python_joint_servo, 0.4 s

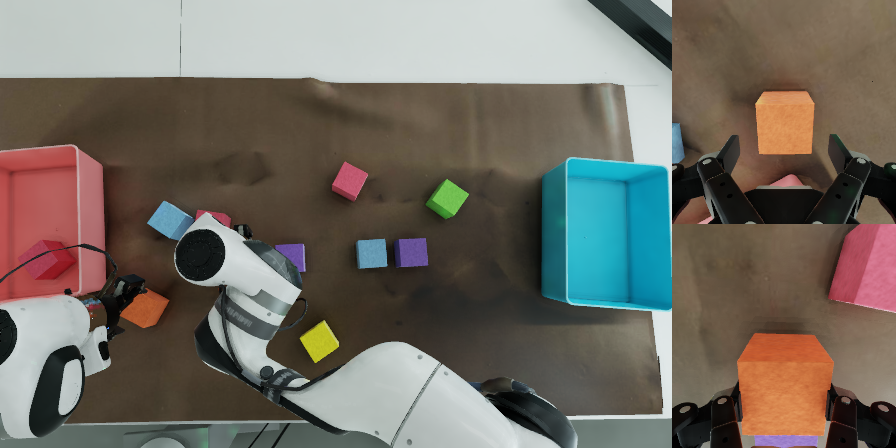R joints 38 47 17 -67 -15 114 -36, 485 179 66, -1 0 -100, 100 6 0, 61. L joints -2 -21 -1 -156 0 137 118, 386 417 93, 1 1 -100, -89 46 0, 87. Camera 461 16 899, 13 -3 -99, 0 -100 3
right.servo_j([0.668, 0.822, 0.297, -1.166, -0.262, 1.990, -0.631])
right.gripper.move(0.061)
left.servo_j([-0.029, -0.370, -0.021, -2.730, 0.000, 2.399, 2.067])
left.gripper.move(0.087)

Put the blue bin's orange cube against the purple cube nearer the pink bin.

right.servo_j([0.675, 0.813, 0.288, -1.177, -0.265, 1.992, -0.630])
right.gripper.move(0.021)
left.servo_j([-0.029, -0.370, -0.021, -2.730, -0.006, 2.399, 2.067])
left.gripper.move(0.088)
